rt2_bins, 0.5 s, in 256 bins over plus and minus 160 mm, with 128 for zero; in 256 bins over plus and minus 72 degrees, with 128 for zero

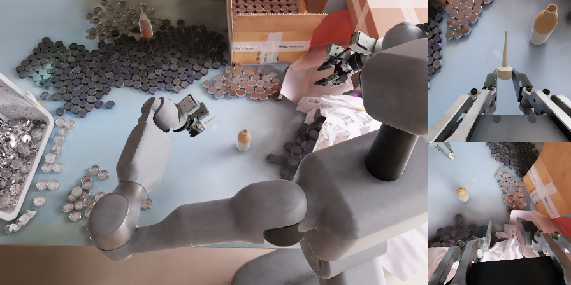R 407 -139 317, 51 29 -81, 77 -57 28, 47. L 484 218 128, 28 -49 -82, -96 -19 -21, 23. Camera -226 450 1243, 48 -19 -85, -36 -93 0

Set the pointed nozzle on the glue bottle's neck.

0 103 170 128 118 134 149 121 116 104 139 107 122 137 255
